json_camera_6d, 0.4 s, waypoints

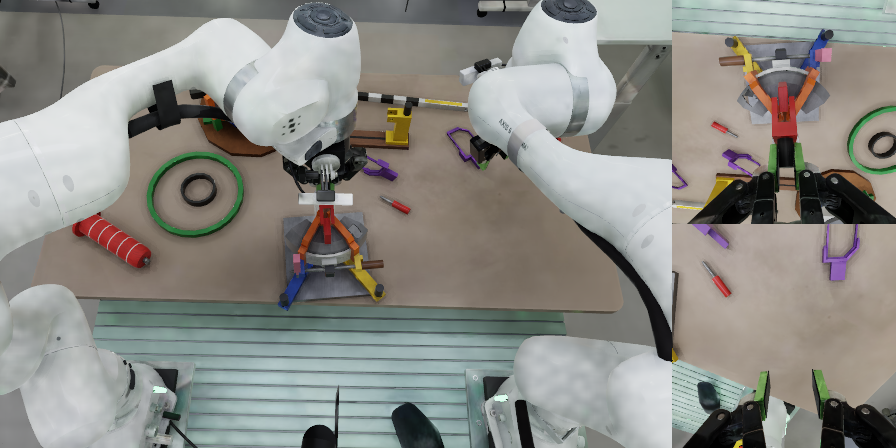R 289 -122 983, -1 44 90, 87 -44 23, 40. L -18 -63 903, -1 49 87, -100 8 -5, 17. Camera 1036, 1 -44 -90
{"right": {"position": [0.289, -0.122, 0.983], "rotation": [-0.494, -0.783, 0.378, 0.869, -0.439, 0.227], "gripper": 0.040}, "left": {"position": [-0.018, -0.063, 0.903], "rotation": [0.093, 0.866, -0.492, -0.996, 0.077, -0.054], "gripper": 0.017}}

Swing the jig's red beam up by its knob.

{"right": {"position": [0.289, -0.122, 0.983], "rotation": [-0.494, -0.783, 0.379, 0.869, -0.439, 0.226], "gripper": 0.040}, "left": {"position": [-0.020, -0.082, 0.911], "rotation": [0.095, 0.688, -0.719, -0.995, 0.079, -0.056], "gripper": 0.001}}
